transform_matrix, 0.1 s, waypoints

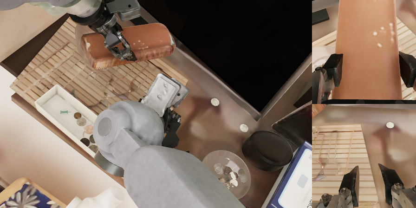R 709 13 96, 71 0 -71, 3 -100 3, 29. L 771 161 123, 50 -34 -80, -56 -83 0, 62. Camera 225 -63 820, 55 12 -83, 52 -82 23
right matrix: 0.706 0.031 0.708 0.709 0.040 -0.999 0.004 0.013 0.707 0.025 -0.706 0.096; gripper: 0.029
left matrix: 0.663 -0.562 0.495 0.771 -0.448 -0.827 -0.339 0.161 0.600 0.003 -0.800 0.123; gripper: 0.062

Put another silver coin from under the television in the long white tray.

right matrix: 0.655 -0.164 0.738 0.756 -0.096 -0.986 -0.133 -0.055 0.750 0.016 -0.662 0.093; gripper: 0.030
left matrix: 0.666 -0.557 0.496 0.771 -0.445 -0.830 -0.335 0.162 0.599 0.003 -0.801 0.123; gripper: 0.053
